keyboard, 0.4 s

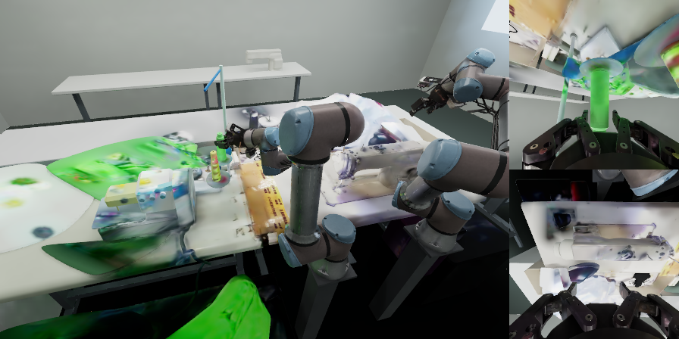R 750 477 1037, -10 88 46, -97 0 -23, 87. L -160 591 988, -79 35 50, -53 0 -85, 55. Camera 1048, 0 61 79, 100 0 0

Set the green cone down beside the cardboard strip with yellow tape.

L> a1 f1 w1 x43
